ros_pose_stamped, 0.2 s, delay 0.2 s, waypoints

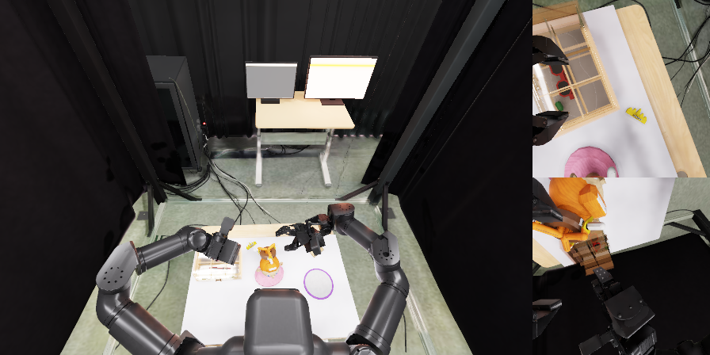R 442 -57 273, -15 90 -41, 30 44 85, 84. L 436 196 191, 33 -5 -94, -36 -93 -8, 55. Camera -42 38 1211, 68 -4 -73, -3 -100 2
right_pose: {position: {x: 0.4424, y: -0.0574, z: 0.2728}, orientation: {x: -0.086, y: -0.836, z: -0.522, w: 0.144}}
right_gripper: {position: 0.0841}
left_pose: {position: {x: 0.4358, y: 0.1958, z: 0.1912}, orientation: {x: -0.968, y: 0.187, z: -0.166, w: 0.008}}
left_gripper: {position: 0.0551}

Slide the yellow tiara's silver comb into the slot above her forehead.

right_pose: {position: {x: 0.4428, y: -0.0565, z: 0.2730}, orientation: {x: -0.085, y: -0.836, z: -0.523, w: 0.144}}
right_gripper: {position: 0.0853}
left_pose: {position: {x: 0.4487, y: 0.1594, z: 0.2272}, orientation: {x: -0.962, y: 0.223, z: -0.156, w: -0.017}}
left_gripper: {position: 0.0554}
